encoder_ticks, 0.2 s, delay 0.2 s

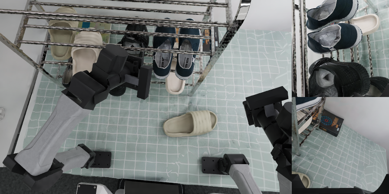R joints 3 44 67 -59 4 -27, 204 -323 282, 81 -2 -59, 27 -88 40, 49. L joints -34 80 91 -55 1 71, 328 132 311, 59 -42 -69, -73 9 -68, 55. Camera 23 48 915, 30 1 -96, 5 -100 0
2081,2546,2811,1372,2090,1739,49,1664,2954,3087,1420,2060,2858,55

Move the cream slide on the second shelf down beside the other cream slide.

2081,2546,2811,1372,2090,1739,49,1677,2907,3134,1325,2091,2876,55
